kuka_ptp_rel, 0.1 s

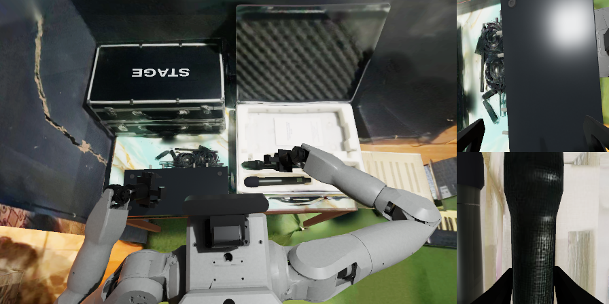R joints -45 -69 79 112 -14 -28 41, 432 -237 83, 10 36 -93, 100 -3 9, 38. L joints -37 45 22 -140 -18 13 77, 312 270 234, 26 -45 -86, -94 9 -33, 89. Camera 51 -14 1364, 34 0 -94, -5 -100 -1

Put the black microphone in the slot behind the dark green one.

R: PTP_REL {A1 -0.01, A2 -0.02, A3 -0.01, A4 -0.06, A5 0.02, A6 0.05, A7 0.03}
R: GRIP(0.0)
L: GRIP(90.0)
